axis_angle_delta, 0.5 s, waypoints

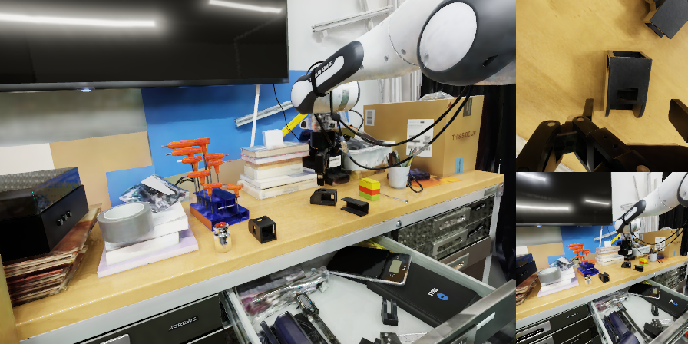R 767 -99 419, 0 1 -100, -72 70 0, 70. Camera 98 374 652, 91 -34 -23, -36 -93 -7

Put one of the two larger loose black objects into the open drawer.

position: -0.2 -0.3 -4.9; rotation: -0.04 0.09 -1.00 2.6; gripper: 7.0
